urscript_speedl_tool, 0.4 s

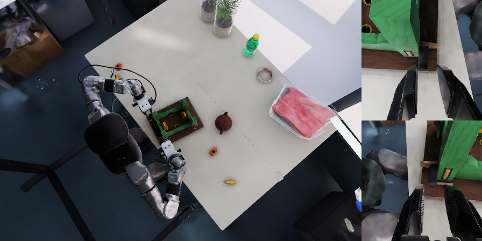R -84 1200 196, -42 60 68, 86 1 51, 24. L -173 1199 360, 31 79 -52, -86 0 -51, 23. Camera 1257, -1 97 26, 100 1 0

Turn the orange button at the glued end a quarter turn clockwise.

speedl(in_tool([0.067, 0.106, -0.008, 0.45, -0.45, -0.92]), a=5) # right
rq_move(181) # right
speedl(in_tool([-0.008, -0.031, -0.072, 0.61, 0.51, -0.55]), a=5) # left
rq_move(183) # left
